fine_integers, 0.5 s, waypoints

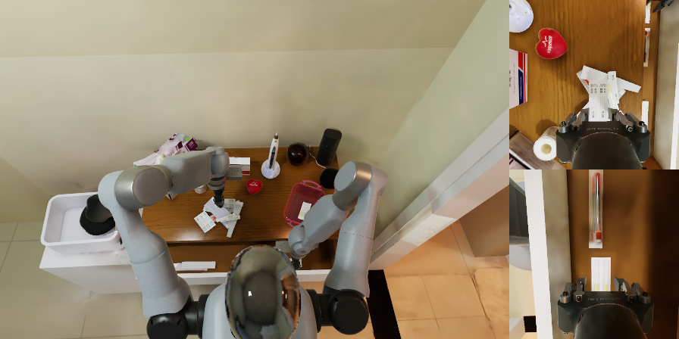R 255 -173 -140, 0 0 -100, 100 -4 0, 51. L 446 121 97, 0 0 -100, -100 1 0, 36. Camera -100 25 1240, 52 -3 -85, -5 -100 1
25504,-17340,-14018,-22657,-21721,49,5076,44618,12148,9701,22045,-22342,-50,3602

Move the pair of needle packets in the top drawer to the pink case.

25674,-17321,-14228,-22660,-21737,21,5074,44764,12175,10143,22100,-22338,30,2931
